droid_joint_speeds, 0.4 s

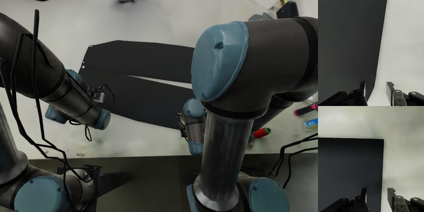R joints 97 -51 151 -190 -90 -75, 282 -134 44, 0 0 -100, -99 14 0, 40. L joints 73 -52 142 -179 -90 -97, 386 325 42, -1 0 -100, -99 16 1, 40. Camera 82 2 948, 32 -1 -95, 1 -100 2

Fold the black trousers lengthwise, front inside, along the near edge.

[0.01, 0.03, 0.01, -0.04, 0.00, 0.05, 0.54, 0.01, 0.02, -0.01, -0.01, 0.00, 0.01, 0.54]
